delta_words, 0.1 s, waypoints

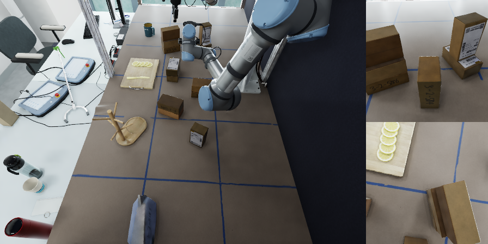R -55 688 1392, -11 99 13, -11 -14 98, 87. L 55 790 1235, 4 71 70, 100 0 -5, 87. Camera 1003, 1 82 57, 100 -1 0

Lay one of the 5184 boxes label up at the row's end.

R right 46 down 82 away 2 tipaway 2 cw 2 tipleft 9 open 1 L near 1 tipnear 1 open 1
